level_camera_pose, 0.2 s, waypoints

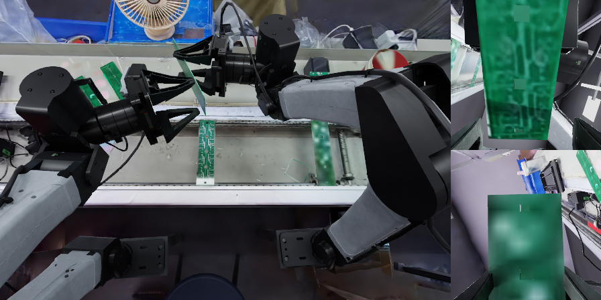R -73 383 301, -99 5 10, 2 96 -28, 47. L -53 349 204, 92 8 39, -4 -95 31, 64. Camera 684, 3 95 30, 100 -3 0
R482596325401505510502596472047 L487587301592508539496405531064

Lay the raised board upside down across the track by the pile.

R481597325401508510505596472036 L477587297590509542495405531065
